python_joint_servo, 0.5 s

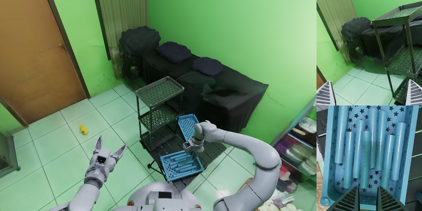R joints 95 -41 -143 -118 43 -23 63, 432 -179 115, 0 0 -100, 90 44 0, 29. L joints 137 50 -168 -142 -167 65 39, 290 291 486, 94 -1 -34, -11 -96 -27, 119. Camera -125 59 1187, 70 2 -72, 5 -100 2
right.servo_j([1.654, -0.714, -2.504, -2.065, 0.753, -0.406, 1.093])
right.gripper.move(0.029)
left.servo_j([2.397, 0.874, -2.941, -2.478, -2.919, 1.129, 0.673])
left.gripper.move(0.119)

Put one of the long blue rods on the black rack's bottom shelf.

right.servo_j([1.664, -0.712, -2.544, -2.077, 0.759, -0.397, 1.060])
